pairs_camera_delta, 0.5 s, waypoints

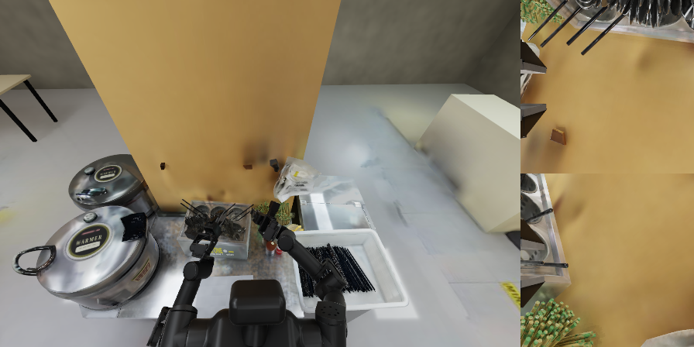R -30 218 1198, -40 -27 88, 81 35 47, 27. L -200 219 1099, 34 -60 72, -20 -80 -57, 31. Camera 1317, 3 -70 -71

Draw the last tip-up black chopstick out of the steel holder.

R: position x=-10 y=+13 z=+5 rotation rx=-0.1 ry=-0.4 rz=+0.3 grip=+1 | L: position x=+0 y=+0 z=+0 rotation rx=-0.8 ry=-0.1 rz=+0.0 grip=+1
